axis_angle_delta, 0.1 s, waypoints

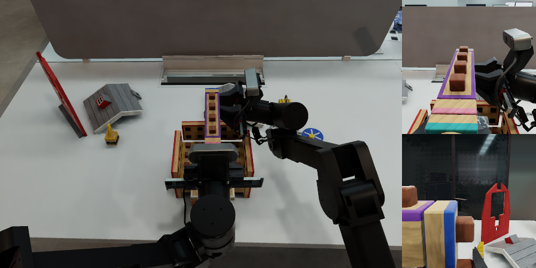R 507 5 210, -1 96 27, 100 1 1, 27. L 349 -1 238, 100 2 3, 2 -100 0, 31. Camera -1 -1 701, 64 4 -77, 2 -100 -3

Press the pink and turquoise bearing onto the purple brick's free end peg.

right rotation: -0.49 -0.39 -0.78 0.2; gripper: 0.0
left rotation: -0.66 -0.48 0.58 0.5; gripper: 0.0
